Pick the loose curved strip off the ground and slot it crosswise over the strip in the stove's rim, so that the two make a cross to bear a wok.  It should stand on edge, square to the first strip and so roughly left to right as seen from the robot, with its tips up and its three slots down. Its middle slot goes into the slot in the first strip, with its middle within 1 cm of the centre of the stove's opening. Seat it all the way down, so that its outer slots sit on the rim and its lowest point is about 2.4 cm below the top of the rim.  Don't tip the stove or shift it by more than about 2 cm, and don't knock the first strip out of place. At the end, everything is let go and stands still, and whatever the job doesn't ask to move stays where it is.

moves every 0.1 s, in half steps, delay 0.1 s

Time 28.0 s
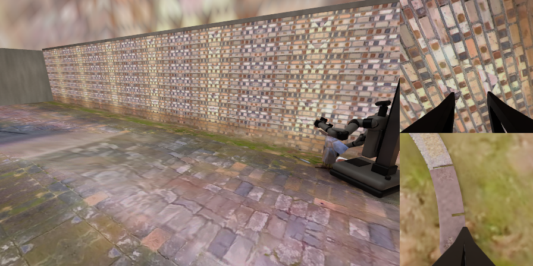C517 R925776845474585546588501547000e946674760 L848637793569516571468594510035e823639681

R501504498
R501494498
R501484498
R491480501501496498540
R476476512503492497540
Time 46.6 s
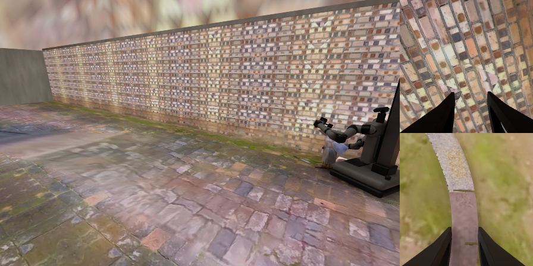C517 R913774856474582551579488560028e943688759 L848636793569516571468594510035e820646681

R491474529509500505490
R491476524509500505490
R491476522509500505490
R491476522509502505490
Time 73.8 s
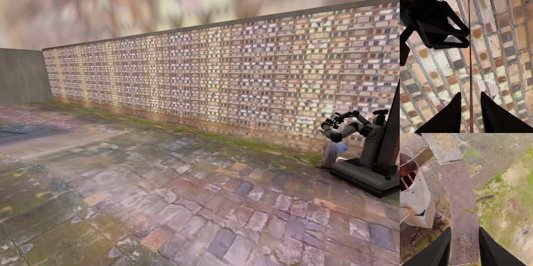C517 R898653827424565493481488597029e994659780 L874645811563516576467594507015e819649694

L500502500500500500492
hold
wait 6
R500502500498498499526
R500502500500498500526
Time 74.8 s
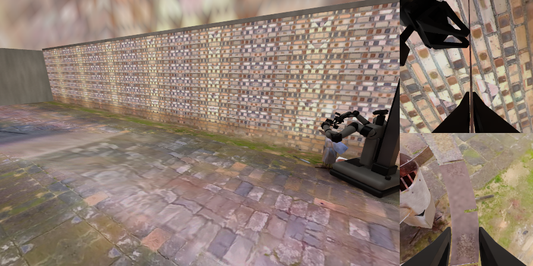C517 R898653827424564493481488597030e994659780 L874645811563516576467594506003e819649694

R500502500500500500523
R499504497500500500505
hold
hold
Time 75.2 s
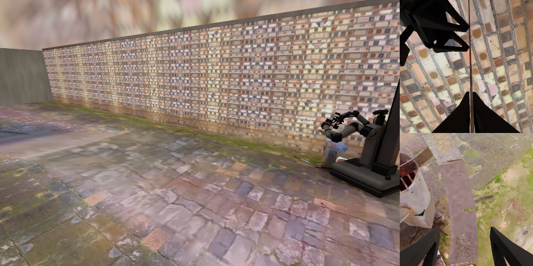C517 R898652827424564493481488597053e995659780 L874645811563517576467594506003e819649694

hold
R515488499501498498500
R532472500
R532470495505490498500
R518476486510482495500
R504484478513474494500e527454497 L494502489489494489497
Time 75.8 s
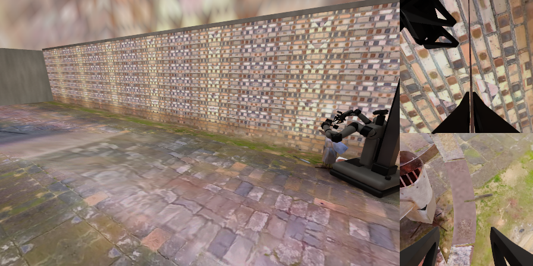C517 R903648827425565491477486596053e997656780 L874645811563517576467594506003e819647693

R500486477516472493500e529446498 L483502478477490481497
R496486481520472493500 L478504472473486477497
R493490478521470491500 L477510472471486476497
R490492475519468490500e507456503 L479510471471486476497e511364472
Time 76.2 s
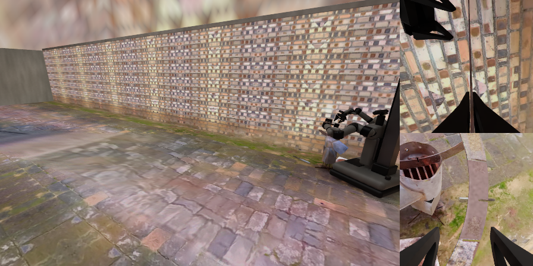C517 R902644821430570484457476587053e999648779 L871644808560519578481598491003e818637688

R492490477519468490500e508448501 L477510472472486478497e522360481
R495484479520468493500 L476502474474486479497
R492484477520468493500 L478484474477488481497
R490492477520468493500e497460503 L480484473476488478497e534416483
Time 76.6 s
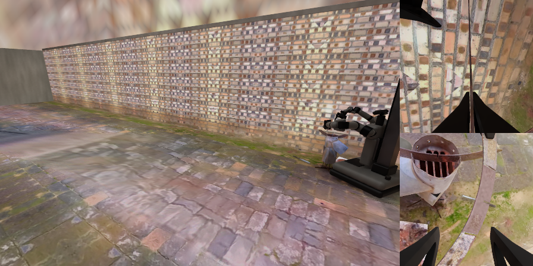C517 R900642816439576479436469570053e999640780 L866647802556525579500595469003e822614683

R489490474520468493500e495454502 L482496469473488477497
R492482477522470493500 L484498470475488475497
R491482479522468493500 L486500469474488477497
R487494473518466492500e483468506 L491500467473490477497
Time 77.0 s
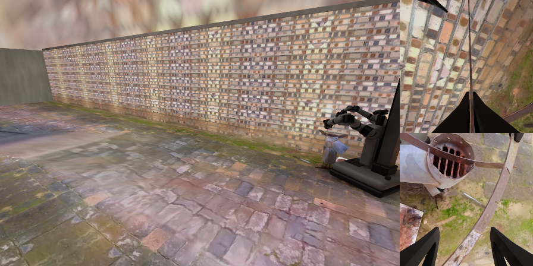C517 R898640810448582477421464549053e999634781 L861646797553530580520587454003e828601680

R487498473518466492500e486460503 L494498466473490477497
R489496474522468493500 L494498466473490477497
R489496474522468493500 L495498464473490477497e533474470
R484510468521466491500e481476505 L497498463473490477497e533480465
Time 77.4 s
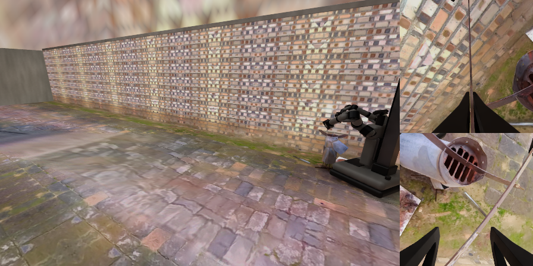C517 R896640805458588478410463524053e996629782 L859647790552537577539571441003e835592677

R482516468519466490500e482468502 L498494467474488477497
R485506473522468493500 L497492469476488478497
R483504472521468495500 L494502466473488477497
R484514468520468493500 L493504463471488476497
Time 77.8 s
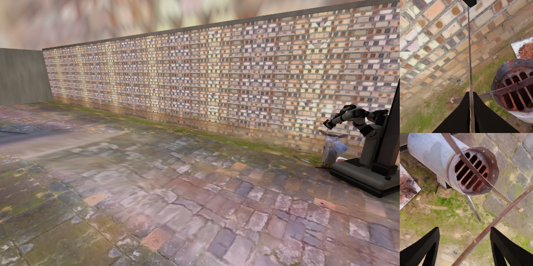C517 R893642798468593481406467497053e992625784 L858647783552541575555551433003e842587671

R484518468520466493500e478468502 L495500464473488477497e533492465
R485512466520466493500e477456498 L496498466474488477497e531496465
R483504472522468493500 L498496467475490475497
R482504474522468493500 L496498466475490475497
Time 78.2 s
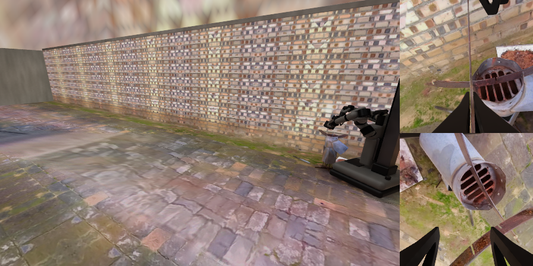C517 R891646791477597487408474471053e987621784 L856648776553547571568526432003e848585666

R483516468521466491500e470474501 L497504464474488477497
R484516470520466493500e471464497 L507514466479492481497e516510470
R481506471521466495500 L517520468486496486497
R482504474519470495500 L523528474493500491497
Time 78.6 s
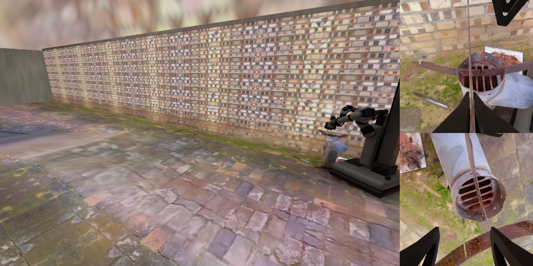C517 R888648785484599496417485447053e982616785 L855650769554550567576505435003e853584661

R487510478516476493500e474470494 L524532481
R491510484512482496500e483462489 L525528486
R490500492509488499500 L518516492
R489502489510486497500 L511510498
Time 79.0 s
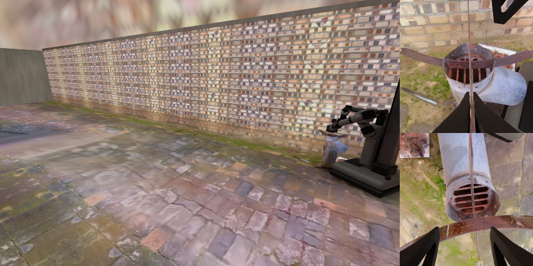C517 R886650781488599503426493433053e977611784 L858656765555551566576500436003e852587658

R490508487510484497500e483470489 L507506503e488524487
R492508486510484495500e485460483 L507506503e486528486
R491500490510488497500 L503506503
R492500493509490499500 L500500506
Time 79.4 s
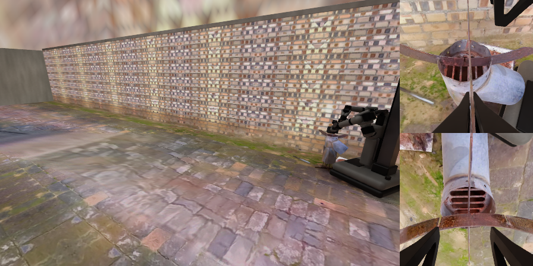C517 R884651778490599508433499426053e974606782 L860659764556551566576500435003e851591657

R496504494504494500500e494470483 L501508503
R498504499e496462477 L499512502e490522494
R499496504 L502508501e491524490
R500496506 L502498505
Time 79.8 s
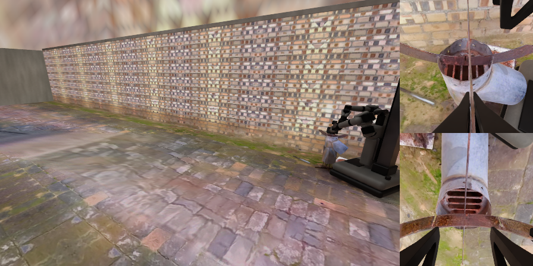C517 R883651777490599510436501424053e973601780 L859661764556551566576499436003e850592656

Re500492494 L503492508
R500502504e499490491 L503498503
hold
hold
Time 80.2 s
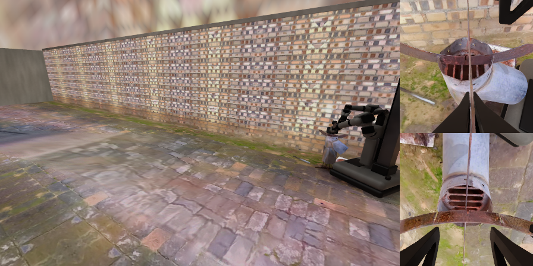C517 R883651777490599510435501424053e973600779 L860661765556551566576500435003e849594656

hold
hold
hold
hold
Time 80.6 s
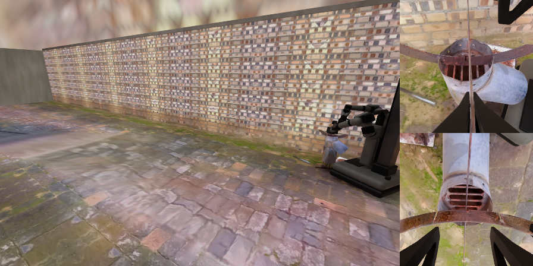C517 R883651777490599511435501424053e973599779 L860660765556551566576501435003e849594656

hold
L499504504
L496506509
L493508512
L493512508
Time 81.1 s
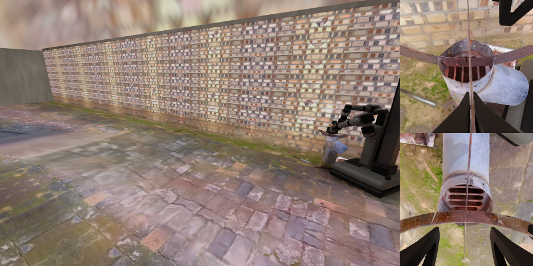C517 R883651777490599511435501424053e973599779 L860660766556550566576501435003e848594656

L497516501e490518498
L498512499e495516496
hold
L499496504
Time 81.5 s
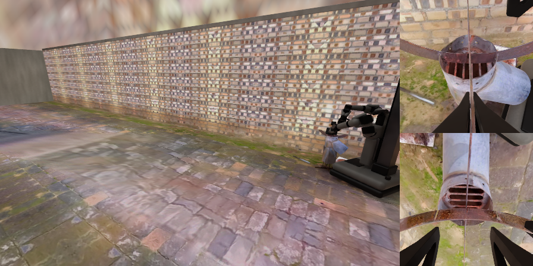C517 R883651777490599511435501424053e973599778 L859663766556550566576500435003e846596657

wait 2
L500504500
L499506502
L499510502
L498510499
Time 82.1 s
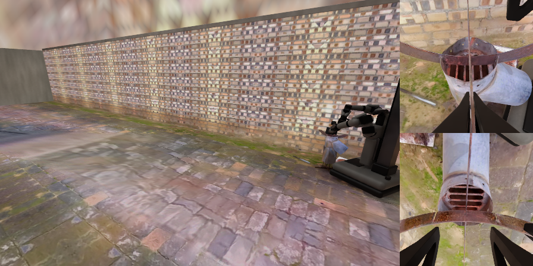C517 R883651777490599511435501424053e973599778 L859662767556550566576501435003e846596657

L498510499
L498512499
L499512497e497516497
L499512497e498518495
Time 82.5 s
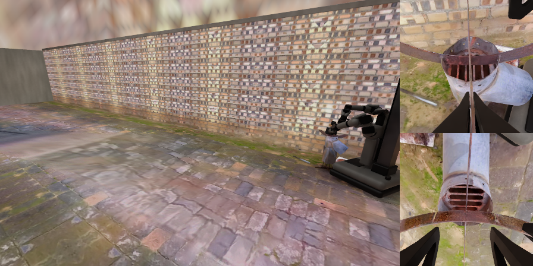C517 R883651777490599511435501424053e973599778 L859663767556550566576501435003e846597657

L499504502
L500500504
L502508501
L500508500
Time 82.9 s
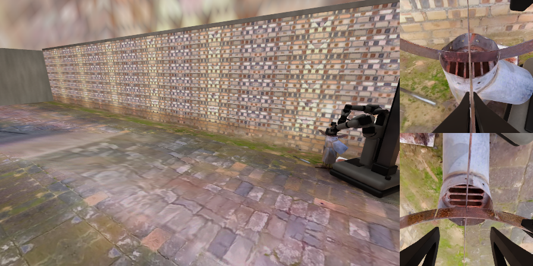C517 R883651777490599511435501424053e973599779 L859665767556550566576501435003e845599657

L498510499
L498512499
L498512499
L501512498
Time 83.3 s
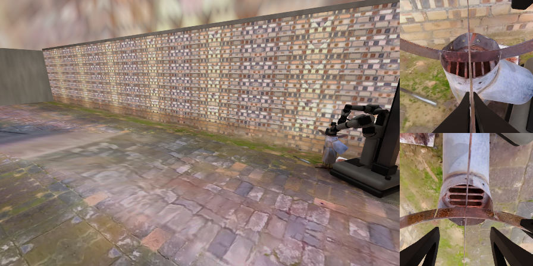C517 R883651777490599511435501424053e973599779 L859665767556550566576501435003e845599657

L499512497
L499512497
L498512499
L500512500
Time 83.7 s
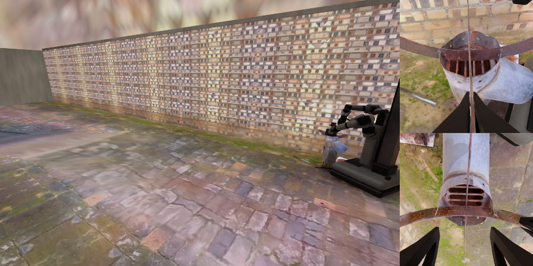C517 R883651777490599511435501424053e973599779 L859666767556550566576501435003e844599658

L501512498e499512497
L499512497e499512497
L497506501
L499508502
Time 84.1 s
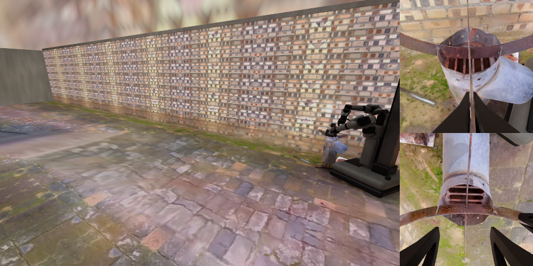C517 R883651777490599511435501424053e973599779 L859668767556549566576501435003e844600658

L498512499
L500500500500500500497
L500500500
hold
L499504497
L499502497
L497502497
L497502497
L497502497
L497502497
L496502494
L498502495
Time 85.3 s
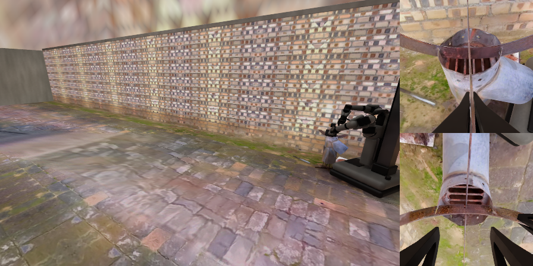C517 R883651777490599511435501424053e973599779 L859668767556550566576501435003e844600658

hold
hold
hold
L499502497
L499504497
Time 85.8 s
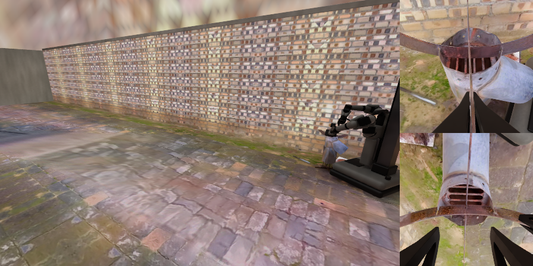C517 R883651777490599511435501424053e973599779 L858668767556550566576501435003e844600658

L501504498
L499506497
L499506497
L498508499
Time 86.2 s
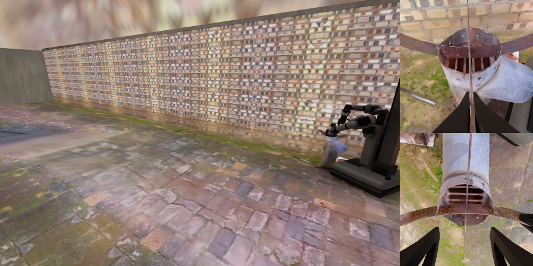C517 R883651777490599511435501424053e973599779 L859668766556549566576501435003e844600658

L498510499
L498512499
L498512499
L498512499
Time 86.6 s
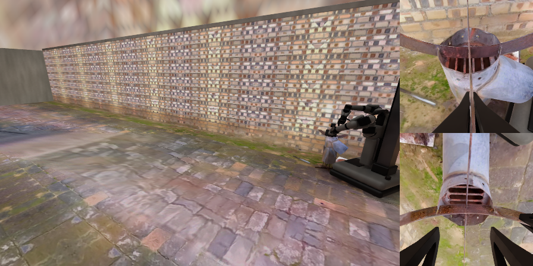C517 R883651777490599511435501424053e973599779 L859668766556549566576502435003e844600658

L498514499
L498516499
L498516499
L496516500
